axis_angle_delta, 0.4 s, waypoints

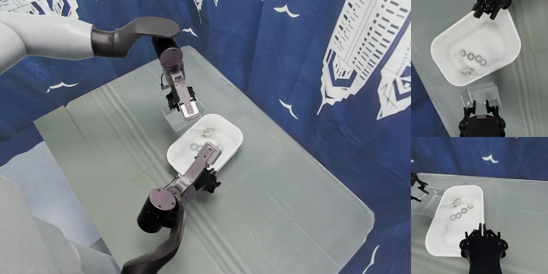R 447 -25 62, 78 15 -61, 14 -99 -7, 3. L 527 217 85, 10 0 -99, -94 32 -10, 31. Camera 235 -243 754, 34 40 -85, 76 -65 0

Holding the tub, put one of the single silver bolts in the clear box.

right rotation: -0.77 -0.53 0.36 0.1; gripper: 0.0
left position: 0.3 0.1 -5.8; rotation: -0.12 -0.08 0.99 0.5; gripper: 2.3
